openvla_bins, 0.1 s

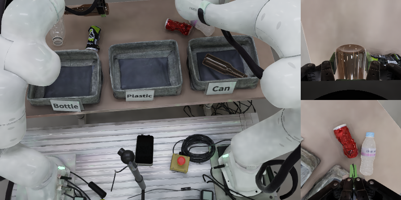R 157 -370 1090, 0 15 99, 65 -75 12, 0. L -209 -401 1180, 1 40 92, 7 92 -40, 53. Camera 1033, 0 -39 -92

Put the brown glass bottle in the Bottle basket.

128 128 128 128 128 128 118 128 129 127 128 128 128 37
